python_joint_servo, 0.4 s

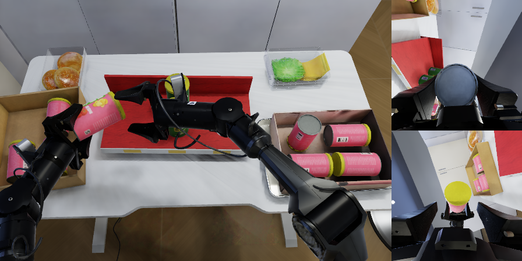R joints 36 108 -93 88 43 9, 346 154 288, 16 97 -19, -29 -13 -95, 90. L joints 17 56 -39 -87 32 -9, 326 259 278, 94 -24 -22, 25 9 96, 68. Camera -7 1 846, 48 1 -88, 1 -100 0
right.servo_j([0.623, 1.893, -1.629, 1.539, 0.756, 0.149])
right.gripper.move(0.090)
left.servo_j([0.291, 0.976, -0.682, -1.514, 0.551, -0.157])
left.gripper.move(0.068)

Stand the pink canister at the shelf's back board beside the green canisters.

right.servo_j([0.626, 1.894, -1.630, 1.546, 0.756, 0.149])
left.servo_j([0.295, 0.971, -0.681, -1.515, 0.567, -0.151])
left.gripper.move(0.062)
